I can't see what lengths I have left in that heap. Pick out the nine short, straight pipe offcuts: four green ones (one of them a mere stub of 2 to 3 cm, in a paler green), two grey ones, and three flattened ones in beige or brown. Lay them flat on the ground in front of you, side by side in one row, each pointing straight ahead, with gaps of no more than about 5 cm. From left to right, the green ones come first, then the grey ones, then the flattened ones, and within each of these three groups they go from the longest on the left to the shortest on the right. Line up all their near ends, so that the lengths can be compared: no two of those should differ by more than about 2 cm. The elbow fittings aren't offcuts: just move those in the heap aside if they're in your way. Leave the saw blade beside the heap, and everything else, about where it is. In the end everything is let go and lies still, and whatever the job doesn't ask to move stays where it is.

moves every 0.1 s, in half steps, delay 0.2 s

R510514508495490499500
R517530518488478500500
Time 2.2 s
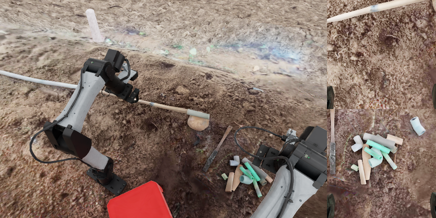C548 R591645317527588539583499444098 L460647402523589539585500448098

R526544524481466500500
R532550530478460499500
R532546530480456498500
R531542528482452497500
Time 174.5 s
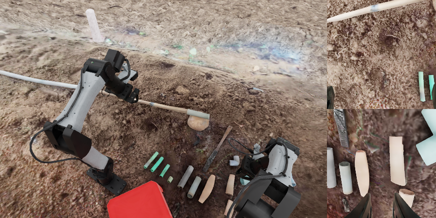C548 R581694329466593513582536455024 L460647402523589539585500448098

R500512496
R500508496
R500506496
R500506496
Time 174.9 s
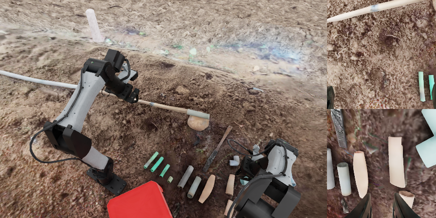C548 R581696329466593513582536455024 L460647402523589539585500448098

R500506496
R500506496
R500506496
R501504497
R503504498
hold
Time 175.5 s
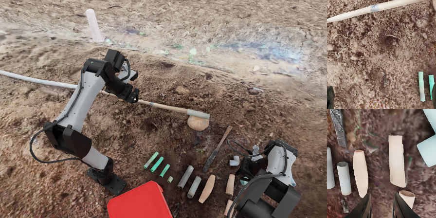C548 R580696329465593512581536455024 L460647402523589539585500448098

hold
hold
hold
hold
hold
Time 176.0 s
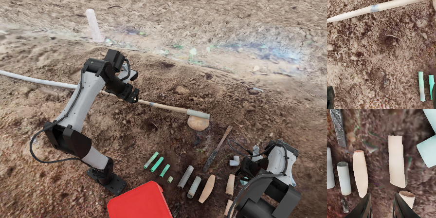C548 R581697329465593512581537455024 L460647402523589539585500448098

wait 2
R490508503495498487504
R482518506489496474500
R476520503484498461508
R477512500481498453506
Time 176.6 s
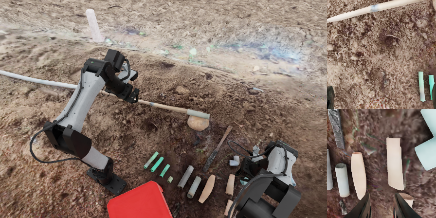C548 R580700330468594511583534456027 L460647402523589539585500448098

R489506497481502449508
R498510497481504444506
R503514493481504444508
R507514491480504442506
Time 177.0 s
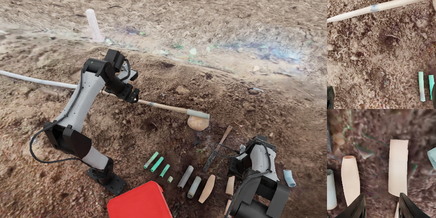C548 R575705331487599502590512459038 L460647402523589539585500448098

R518514491483504440507
R525518492485504439500
R531524489488506453500
R531528489489506467500
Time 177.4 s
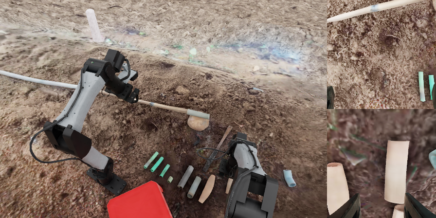C548 R573709331509599493591489461046 L460647402523589539585500448098

R528526488493504476500
R516514492495502484500
R513510495497502488500
R513510499498502489500
